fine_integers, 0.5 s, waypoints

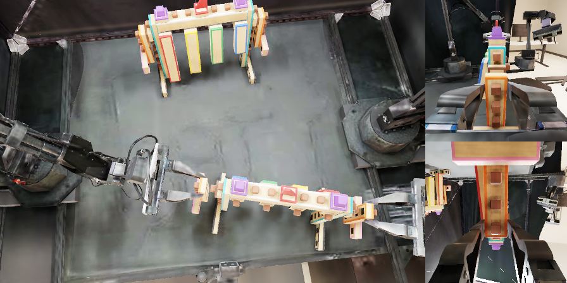R -226 -300 208, 25 93 -27, -97 26 0, 31. L -131 47 207, -26 -97 -1, -97 26 0, 31. Camera -273 25 910, 32 -2 -95, -11 -99 -1
-22562,-29985,20774,-11861,15430,8973,3078,-13085,4734,20658,10211,-13255,10091,3087

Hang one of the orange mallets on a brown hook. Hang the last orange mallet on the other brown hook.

-22396,-29202,20885,-11806,15425,8950,0,-13108,4207,20650,10200,-13253,10092,0
